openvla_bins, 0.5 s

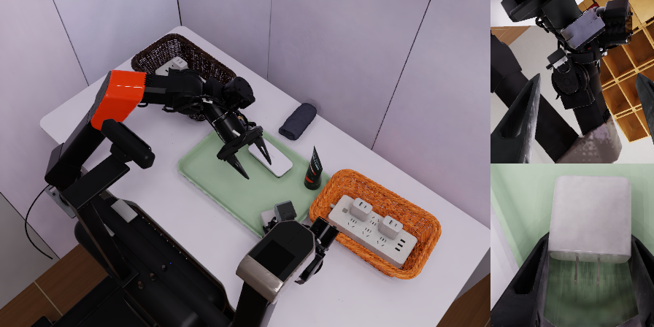R 73 162 1198, -34 -33 88, 93 -25 27, 48. L 28 11 1090, 56 82 10, 81 -51 -28, 62. Camera 1115, 0 -55 -84

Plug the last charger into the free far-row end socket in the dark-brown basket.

125 105 94 142 135 114 11 128 139 144 99 104 146 171
